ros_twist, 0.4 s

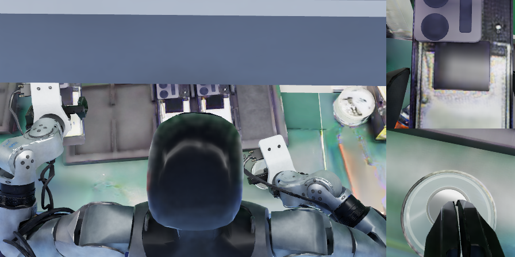R 175 -142 44, 44 16 -88, 32 -95 -1, 1. L 270 286 161, 73 9 -67, 12 -99 1, 77. Camera -97 8 1044, 34 1 -94, 4 -100 0

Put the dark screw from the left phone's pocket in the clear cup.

right_twist: {linear: {x: 0.000, y: -0.002, z: -0.006}, angular: {x: 0.00, y: -0.02, z: -0.01}}
right_gripper: {position: 0.016}
left_twist: {linear: {x: 0.000, y: 0.000, z: 0.000}, angular: {x: 0.00, y: 0.00, z: 0.00}}
left_gripper: {position: 0.066}
